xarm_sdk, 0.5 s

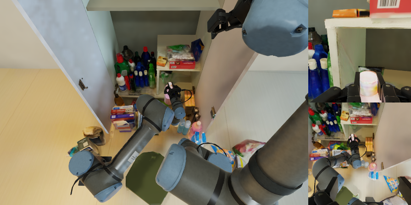R 251 -237 1168, 47 2 -88, 3 -100 -1, 88. L 672 -125 414, 97 19 -14, 20 -98 0, 25. Camera -169 -44 1474, 53 3 -85, 3 -100 -2
right.set_servo_cartesian([250.8, -237.1, 1168.1, -179.4, -28.2, 1.4])
right.set_gripper_position(850)
left.set_servo_cartesian([672.0, -125.4, 414.5, -179.7, -81.9, 11.1])
left.set_gripper_position(245)

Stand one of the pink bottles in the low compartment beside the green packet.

left.set_servo_cartesian([749.3, -123.3, 409.7, -180.4, -82.0, 11.7])
left.set_gripper_position(0)
